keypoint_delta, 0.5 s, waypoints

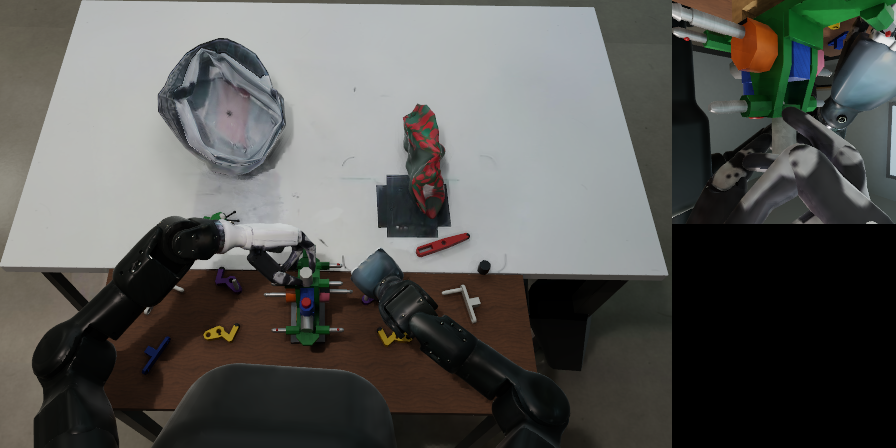R 80 1087 459, -21 97 -15, -63 -1 78, 29, tips -74 88 152, -81 138 161, -83 101 130, -110 121 131, -96 103 84. L -45 931 420, 69 27 -67, 70 -1 72, 20, tips 65 99 154, 69 142 159, 74 111 130, 101 133 132, 88 112 84. Camera 1102, 1 87 49, 100 -1 0

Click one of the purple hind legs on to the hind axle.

R498509498481498522517499477t500502499i500497499 L499502499486503486514501515t500500500i500500500m500500500
